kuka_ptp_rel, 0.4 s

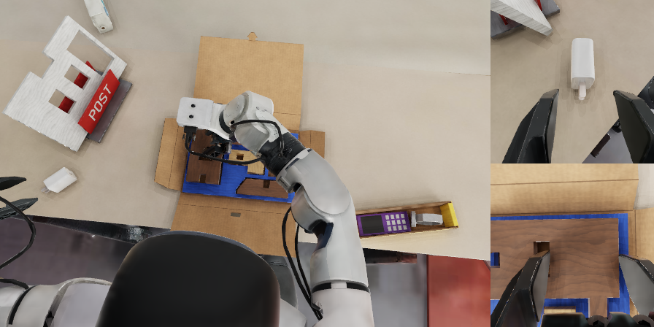R joints -83 -8 62 44 21 37 57, 311 97 33, -7 45 -89, 100 9 -3, 55. L joints 14 78 1 61 -61 -30 -92, 141 400 63, 57 -50 -65, -66 -75 0, 42. Camera 83 -21 684, 29 6 -96, 19 -98 0

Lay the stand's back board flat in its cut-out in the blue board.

R: PTP_REL {A1 -0.41, A2 0.44, A3 0.12, A4 0.97, A5 -0.16, A6 -0.22, A7 0.71}
R: GRIP(32.2)
L: GRIP(41.7)
